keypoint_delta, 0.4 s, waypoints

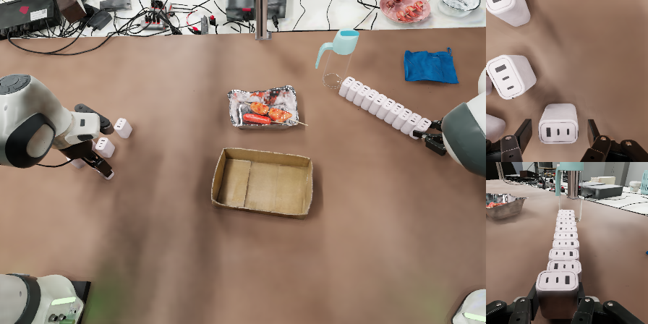R 497 744 486, -66 41 63, 68 -2 73, 44. L -465 738 378, 0 100 -2, 84 -1 -55, 69. Camera 782, -5 89 46, 100 5 0

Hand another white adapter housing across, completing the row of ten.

R502504507528504526474506468 L502501498497501510503499504
